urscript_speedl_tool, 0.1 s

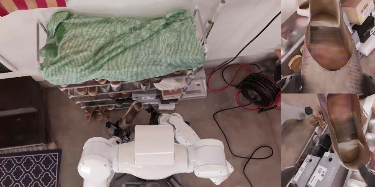R 60 1396 335, -50 78 37, -49 -61 63, 86. L -93 1449 284, 29 58 76, 69 42 -58, 70. Camera 1362, 1 95 32, 100 -1 0

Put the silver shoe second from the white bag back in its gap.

speedl(in_tool([-0.161, -0.017, -0.049, -0.19, -0.11, 0.26]), a=5) # right
rq_move(1) # right
speedl(in_tool([-0.005, -0.038, 0.036, 0.00, 0.18, -0.66]), a=5) # left
rq_move(169) # left
